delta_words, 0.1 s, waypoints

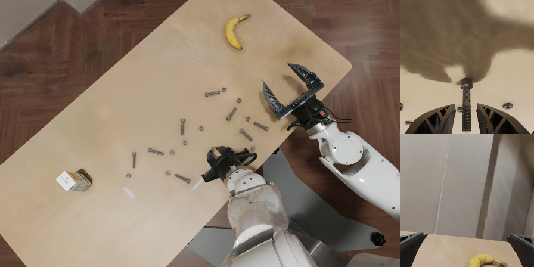R 206 710 323, -62 -11 78, 78 -16 60, 79. L 32 851 145, -36 75 56, -85 -1 -52, 19. Camera 892, -1 97 23, 100 1 0

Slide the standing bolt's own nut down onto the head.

L left 1 up 16 away 2 tipaway 0 open 1
